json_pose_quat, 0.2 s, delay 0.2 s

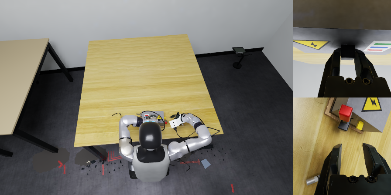R 281 -171 92, 34 54 -78, 76 34 56, 31. L 315 -31 83, 65 -2 -76, 3 100 0, 20. Camera -199 20 1181, 53 -1 -85, -3 -100 -1
{"right": {"position": [0.281, -0.171, 0.092], "rotation": [0.013, 0.469, 0.817, 0.335], "gripper": 0.031}, "left": {"position": [0.315, -0.031, 0.083], "rotation": [0.346, 0.012, 0.938, -0.005], "gripper": 0.020}}

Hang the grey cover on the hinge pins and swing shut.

{"right": {"position": [0.274, -0.155, 0.111], "rotation": [-0.038, 0.520, 0.778, 0.352], "gripper": 0.040}, "left": {"position": [0.315, -0.031, 0.087], "rotation": [0.346, 0.011, 0.938, -0.006], "gripper": 0.034}}
